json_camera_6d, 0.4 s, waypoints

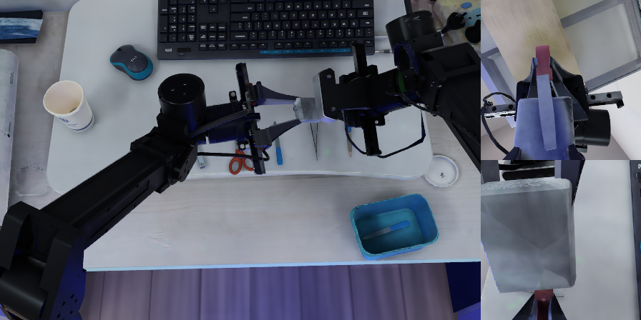R 141 -80 832, -64 16 75, -10 -99 12, 11. L 89 -76 788, 98 -16 10, -17 -98 8, 29. Camera 864, -8 -41 -91
{"right": {"position": [0.141, -0.080, 0.832], "rotation": [-0.764, -0.001, -0.645, -0.104, -0.987, 0.124], "gripper": 0.011}, "left": {"position": [0.089, -0.076, 0.788], "rotation": [-0.085, 0.091, 0.992, -0.172, -0.982, 0.076], "gripper": 0.029}}

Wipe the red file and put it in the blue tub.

{"right": {"position": [0.141, -0.080, 0.832], "rotation": [-0.764, -0.001, -0.646, -0.104, -0.987, 0.124], "gripper": 0.000}, "left": {"position": [0.088, -0.075, 0.802], "rotation": [-0.081, 0.094, 0.992, -0.177, -0.981, 0.079], "gripper": 0.000}}
